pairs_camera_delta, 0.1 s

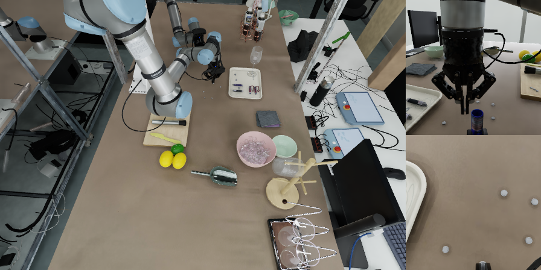R 67 -358 1406, 0 57 82, -97 21 -15, 7. L 8 -507 1426, 25 94 -23, -96 22 -15, 13. Camera 1011, 0 -57 -82

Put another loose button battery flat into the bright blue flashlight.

R: position x=-19 y=-77 z=-33 rotation rx=+0.1 ry=+0.0 rz=-0.1 grip=-7 | L: position x=+0 y=+0 z=+0 rotation rx=+0.0 ry=-0.1 rz=+0.0 grip=-12
